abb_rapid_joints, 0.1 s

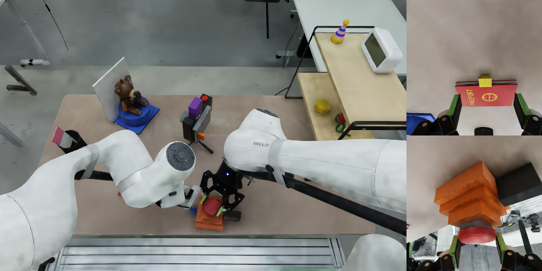R joints 70 -9 -31 -142 41 119 54, 234 -36 88, -50 40 -77, -62 -78 0, 56. L joints -12 -17 -36 -146 12 124 61, 306 151 64, 15 32 -94, -91 42 0, 78. Camera -2 3 879, 53 -2 -85, 0 -100 2
T_ROB_R: MoveAbsJ [70.2,-8.6,-30.6,-142.2,40.7,118.8,53.7], vmax, fine, tool0;
T_ROB_R: g_MoveTo 55.5;
T_ROB_L: MoveAbsJ [-11.7,-16.8,-36.2,-146.1,12.4,124.3,60.7], vmax, fine, tool0;
T_ROB_L: g_MoveTo 77.6;

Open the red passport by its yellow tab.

T_ROB_R: g_MoveTo 16.1;
T_ROB_L: g_MoveTo 74.8;
